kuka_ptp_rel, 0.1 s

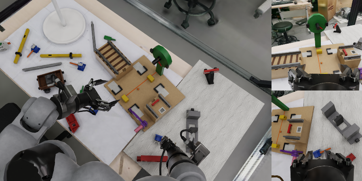R joints -50 65 -23 133 105 -24 87, 298 52 95, 37 37 -85, 3 -92 -39, 31. L joints 120 -69 -70 -137 -26 29 30, 303 325 150, 79 -21 -57, -28 -96 -4, 88. Camera 91 35 1016, 29 24 -93, 64 -77 0

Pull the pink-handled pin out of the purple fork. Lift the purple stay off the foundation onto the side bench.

R: PTP_REL {A1 4.75, A2 0.65, A3 -2.94, A4 -1.99, A5 4.44, A6 4.14, A7 0.07}
R: GRIP(30.3)
